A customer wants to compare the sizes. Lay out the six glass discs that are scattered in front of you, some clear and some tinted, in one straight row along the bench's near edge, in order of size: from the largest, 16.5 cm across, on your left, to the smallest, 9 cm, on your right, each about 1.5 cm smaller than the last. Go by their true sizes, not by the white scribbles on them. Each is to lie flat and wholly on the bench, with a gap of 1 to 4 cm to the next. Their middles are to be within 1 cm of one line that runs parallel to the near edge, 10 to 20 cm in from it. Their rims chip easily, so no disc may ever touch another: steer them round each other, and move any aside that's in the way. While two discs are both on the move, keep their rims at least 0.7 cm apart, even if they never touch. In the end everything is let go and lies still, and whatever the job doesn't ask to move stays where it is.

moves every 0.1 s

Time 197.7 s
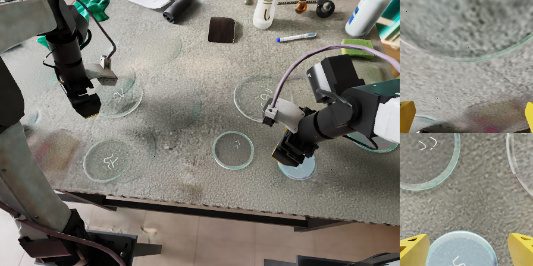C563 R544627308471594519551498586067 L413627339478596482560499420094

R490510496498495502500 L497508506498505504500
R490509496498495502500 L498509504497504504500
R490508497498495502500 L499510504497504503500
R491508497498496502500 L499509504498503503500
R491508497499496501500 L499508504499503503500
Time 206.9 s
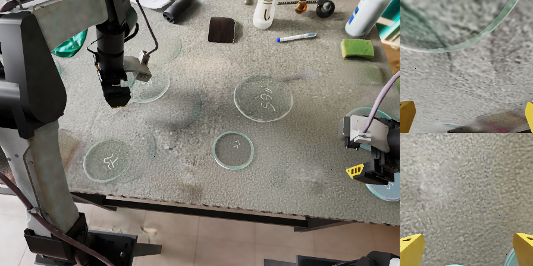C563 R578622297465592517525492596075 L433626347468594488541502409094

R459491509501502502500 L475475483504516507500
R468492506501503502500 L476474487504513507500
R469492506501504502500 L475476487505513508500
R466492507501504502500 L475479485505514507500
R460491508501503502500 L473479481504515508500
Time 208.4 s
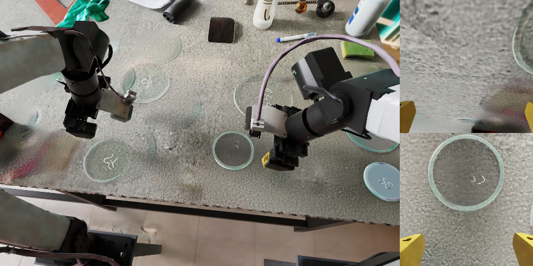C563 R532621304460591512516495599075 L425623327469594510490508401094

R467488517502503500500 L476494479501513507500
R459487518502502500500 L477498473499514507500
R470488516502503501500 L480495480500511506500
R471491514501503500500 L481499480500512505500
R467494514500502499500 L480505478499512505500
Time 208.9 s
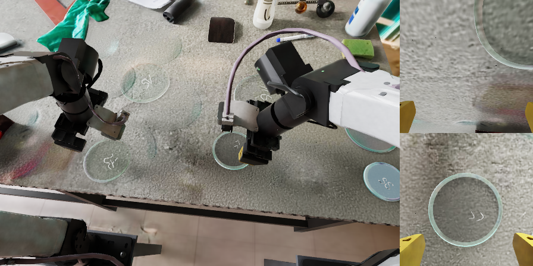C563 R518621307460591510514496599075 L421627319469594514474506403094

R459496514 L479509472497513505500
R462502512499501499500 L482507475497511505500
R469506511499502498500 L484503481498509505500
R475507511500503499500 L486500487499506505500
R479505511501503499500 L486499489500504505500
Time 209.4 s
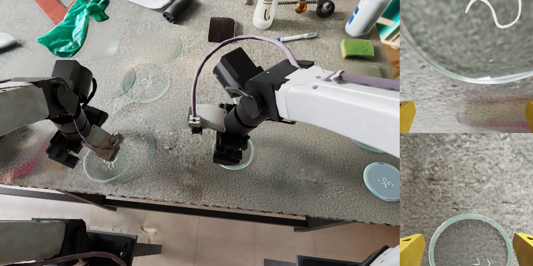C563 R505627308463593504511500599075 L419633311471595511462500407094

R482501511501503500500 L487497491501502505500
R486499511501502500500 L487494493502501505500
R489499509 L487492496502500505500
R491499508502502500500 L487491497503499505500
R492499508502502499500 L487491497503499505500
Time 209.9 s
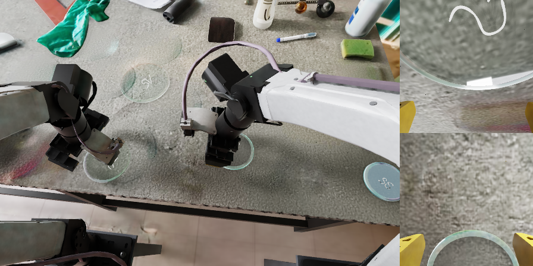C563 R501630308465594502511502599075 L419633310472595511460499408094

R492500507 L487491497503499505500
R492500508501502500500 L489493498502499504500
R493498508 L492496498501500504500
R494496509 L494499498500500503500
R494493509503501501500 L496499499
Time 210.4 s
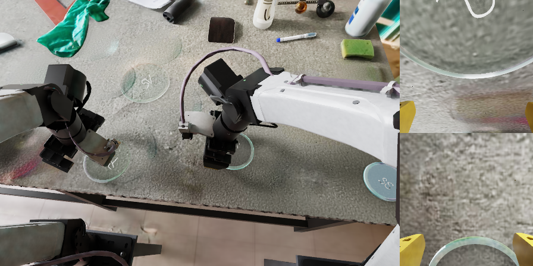C563 R501633307467594500511504599075 L417632309469594512460499408094

R494491509503501501500 L498499500
R494491509503501501500
R494492509503501501500
R494492509503501501500
R496494506
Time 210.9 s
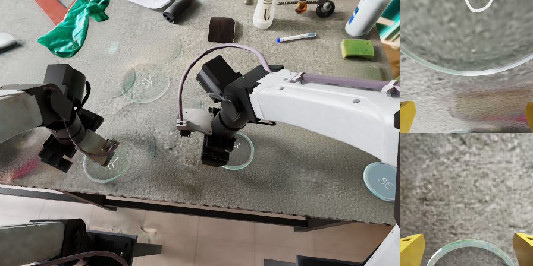C563 R499632309466594502511502599075 L416632309468594513461499408094

R498496504
R500499502
hold
hold
hold
R500510500 L500510501500500500492
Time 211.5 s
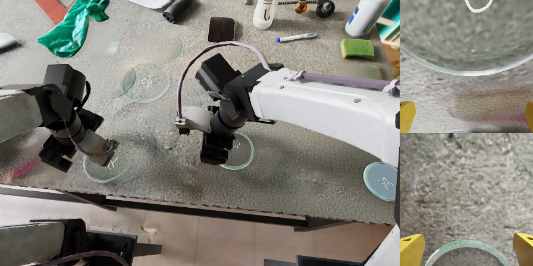C563 R499631310466594503512501599075 L416632310468594513461500408092

R500519500 L500519501500500500492
R501522498 L500522498
R505524492497500498500 L500521495496500500500
R507519490496500497500 L500513496497500500500
R507513491497500498500 L500507497
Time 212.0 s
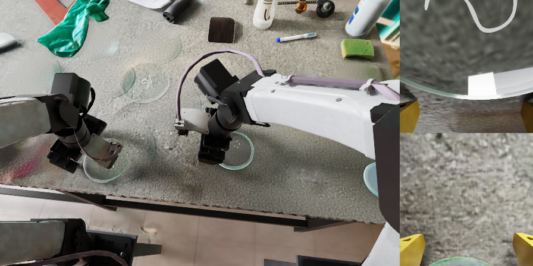C563 R498636312465593505512500599075 L416637310468594515460501408087

R506510492498500498500 L500504498
R506509492 L500504498
R506508492497500498500 L500504499
R506508491497500498500 L500504498
R508509493 L503505497
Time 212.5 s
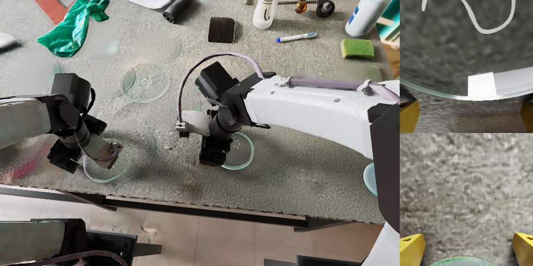C563 R498637311465594504512500599075 L416638310468594514461501408087

R510509494 L506506496
R517506494 L514505493
R525504493 L520505489498499499500
R531504491498500499500 L526504488498494498500
R536503492498502498500 L528504487498490497500
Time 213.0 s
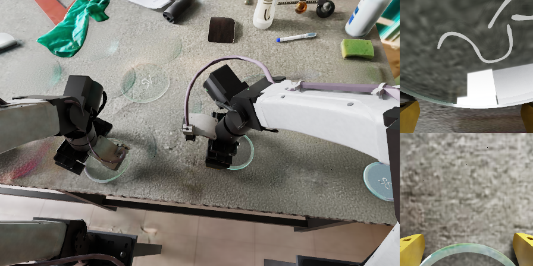C563 R503637309464593504512500599075 L421638309465593514462500408087

R537503493498503498500 L530504489498486496500
R537503494498503498500 L531504492499485496500
R536503494498503498500 L533504494499484495500
R536504494499503498500 L535504494500484495500
R536503494499502498500 L536504496500484494500
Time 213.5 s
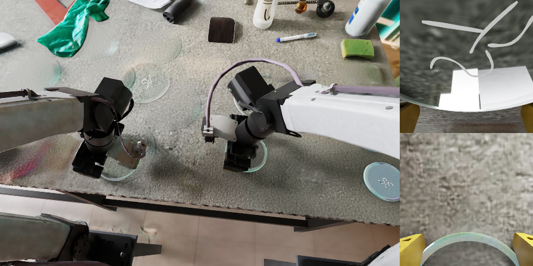C563 R513637307463593505514501599075 L429637306461592508477499403087

R537504494499502498500 L537504497500484493500
R537503494499502497500 L537504498500486493500
R537503493499501497500 L539504499500488493500
R536503493499501497500 L540504499499492493500
R536503492 L540504499499495493500
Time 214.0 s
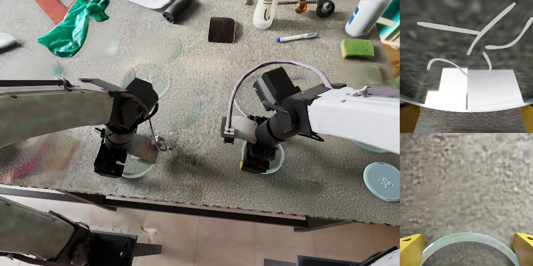C563 R523637307462592506516500599076 L439637306460591505488500401087

R536503491499501497500 L540504499499499493500
R537502491499501497500 L541504498498501493500
R537503490499501497500 L541504497498503493500
R536503490499500497500 L541504497498504493500
R536502490499500497500 L539504496497504493500
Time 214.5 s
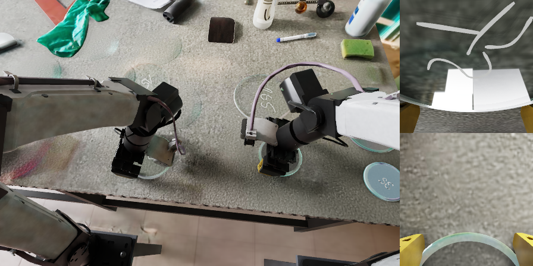C563 R534637305462592507518500598076 L450637306460591507482500402087

R535502490499500497500 L537504496497503493500
R535502490499499497500 L532503496497502493500
R535503489499499497500 L527501495497501494500
R535503489499499497500 L521501496497499494500
R535503489499499497500 L517502497498499495500
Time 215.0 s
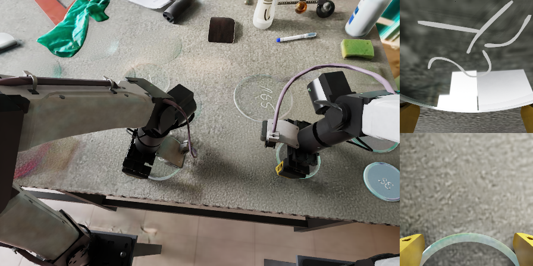C563 R545637304462592506518500598076 L456637306462592508478500402087

R534503489499499496500 L515502498498499495500
R531503489499499496500 L514501498498499495500
R526502489499499496500 L514501498498499495500
R523502490499499496500 L514502498498499495500
R521502491499499497500 L511501498498499496500
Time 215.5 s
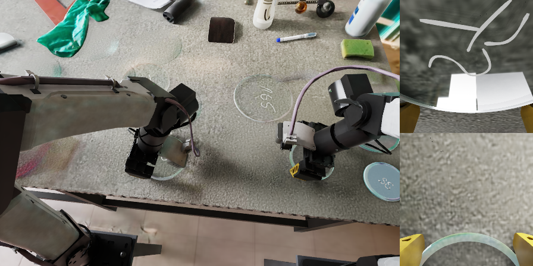C563 R552637302462592507517500599076 L458638305464593508479500402087

R520502491499499497500 L507501498
R519502491498500497500 L504501498
R516502492498500497500 L503501499
R516502492498500497500 L502501498
R516501492499500497500 L501501499
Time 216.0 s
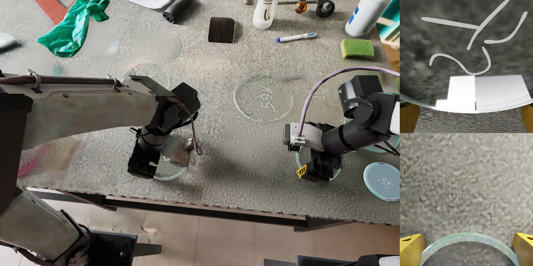C563 R556637301462592506516500599076 L459638305466594507480500402087

R514501493499500497500
R511501493498500497500
R509501494498500497500
R509501494498501497500
R509501494498501497500
R509501494498501497500
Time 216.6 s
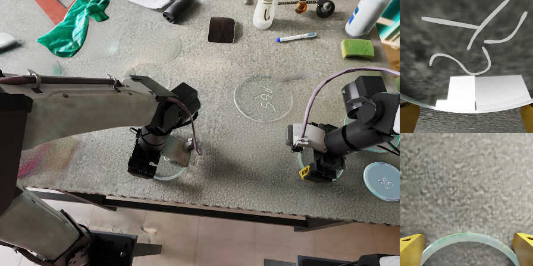C563 R558637301462592506515500599076 L459638305466594507480500402087

R508501495499501497500
R506501496499501497500
R505501497
R504501497
R503501498
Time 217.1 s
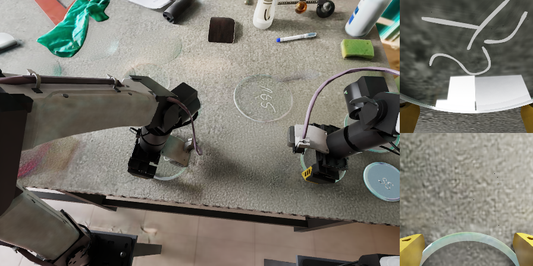C563 R559637300464593505515500599076 L459638305466594507480500402087

R502501498
R501501498
R501501499
hold
hold
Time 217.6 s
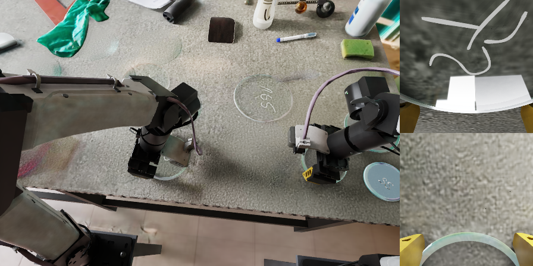C563 R559637300464593505515500599076 L459638305466594507480500402087

R487486508504500507518 L491486508504501504500
R473470517509500514518 L482471517509500509500
R470456522512500514509 L481459521511500508500
R469443526514499514500 L482452524514501506500
R475449530512498509500 L485465519511500503500
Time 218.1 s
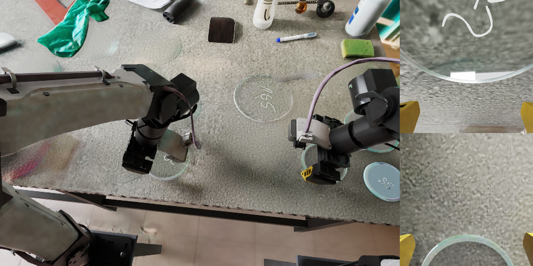C563 R556629302460591510518497598093 L458630307463593509480502402087

R482460532510498505500 L486481513507500502500
R489469537506497497500 L486496504502499500500
R495472543503497490500 L487503499499498498500
R500479551502497485500 L487507494497498498500
R503485552502498483500 L486510491496499500500
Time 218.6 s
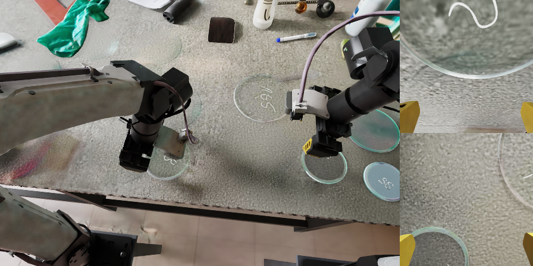C563 R557621315472596509515495599093 L457630307467594506483500402087

R505490552502498481500 L487506494
R505491552502498480500 L487502497
R505491552502498480500 L487499500
R505491552502498480500 L487499501502500503500
R505497550501498479500 L486498502502500503500
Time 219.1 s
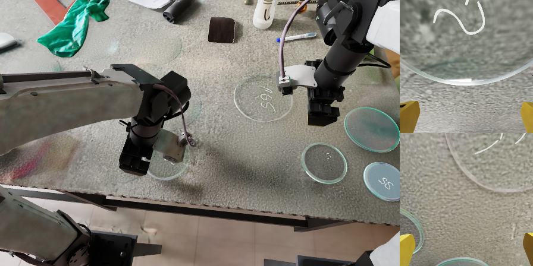C563 R563619332502600504512496599093 L457632305468595503483498402087

R505503548500497479500 L486498502502500504500
R500503535501497486500 L490496502502500503500
R499508529501498489500 L493495503503501502500
R497508524501498491500 L495496503503500502500
R494511525501497492500 L496497502
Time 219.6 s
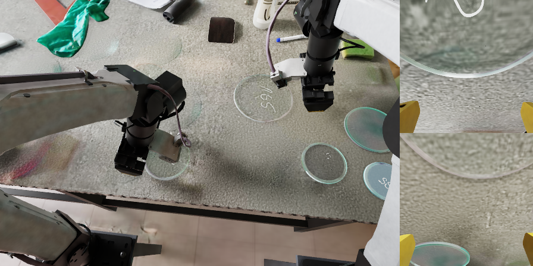C563 R567623341522598500510498599093 L454632305467594504483498402087

R492512521500497494500 L498499501
R490509518501497496500
R490507515502498498500
R488506513502498500500
R488506512501498500500
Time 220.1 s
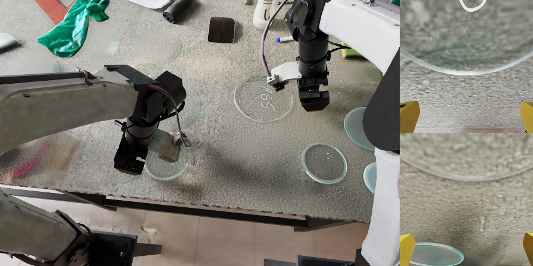C563 R570628344532595496509501600093 L454631306466594505482499402087

R487508512
R486508512500498501500
R486508511501497501500
R485505511502497502500
R485503510502498502500
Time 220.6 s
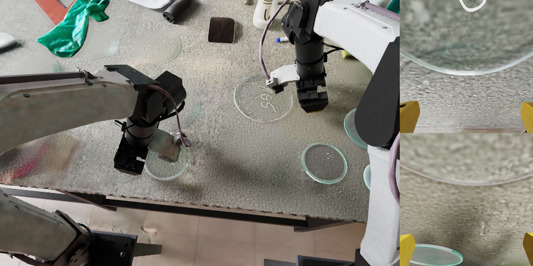C563 R570630344535594493509504600093 L454631306466594505483499402087

R485502510503498503500
R484502510503498503500
R484502510503498504500
R484502510503498504500
R486502508502498504500
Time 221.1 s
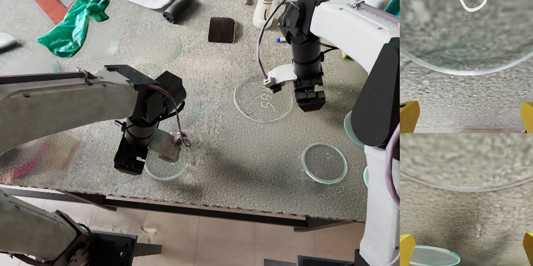C563 R568630346535594495507503600093 L454631306466594505483499401087

R490502505501499503500
R494501503
R497501502
hold
hold
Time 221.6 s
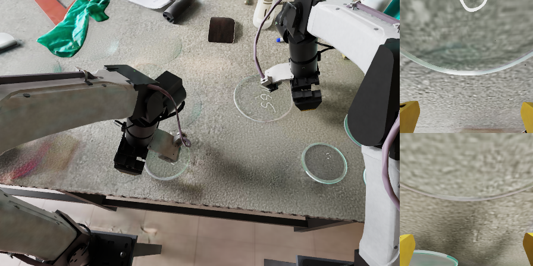C563 R567631347533594495507502600093 L454631306466594505483499401087

hold
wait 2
R500509500
R500519500
R500523497
R501524491496500500500
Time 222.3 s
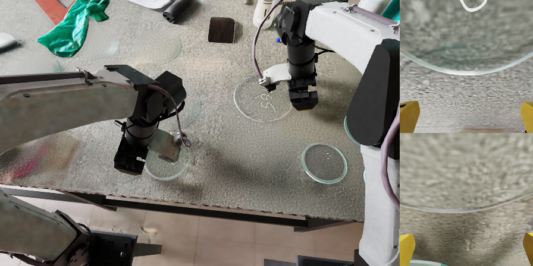C563 R566634349533595498507499600093 L454631306466594505483499401087

R501518490496500500500
R501510492497500500500
R501507492497500499500
R502506493
R502506493
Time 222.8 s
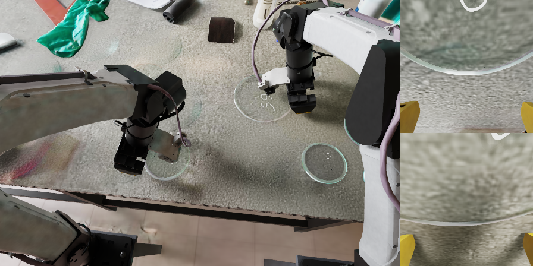C563 R566636348532595498507500600093 L454631306466594505483499401087

R501506493
R499508494
R496510496
R491509496
R485508497
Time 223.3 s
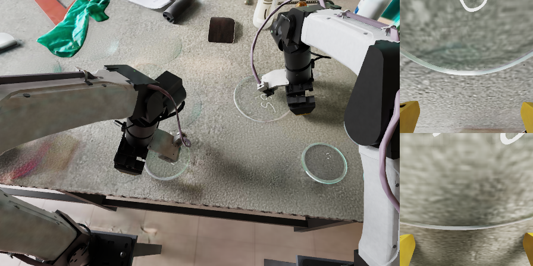C563 R566637347534594497508500600093 L454631306466594505483499401087

R480508497498499501500
R476508499498498502500
R474508499498498503500
R473508499498498503500
R473508498498498503500
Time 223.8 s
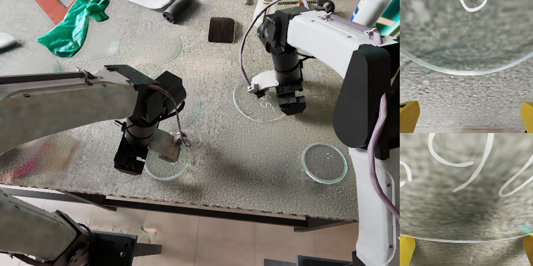C563 R559637348536593499503500600093 L454631306466594505483499401087

R472508498498497504500
R472508497498497504500
R472508497498498504500
R471508497498498504500
R471508496498498504500
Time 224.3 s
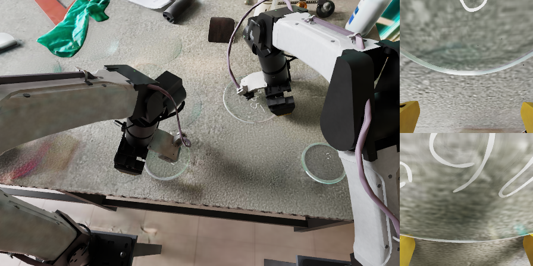C563 R552637348537593501499499600093 L454631306466594505483499401087

R472508496498499504500
R474508496497499504500
R479508496497500504500
R482509496497499504500
R483509495497499504500
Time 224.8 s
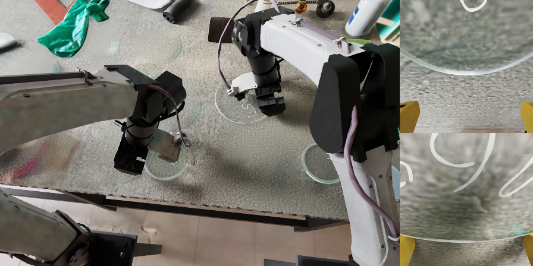C563 R546637348536593502498499600094 L454631306466594505483499401087

R482508495497499504500
R482506495497499504500
R483503496497499503500
R487503496497499503500
R490503497498499503500
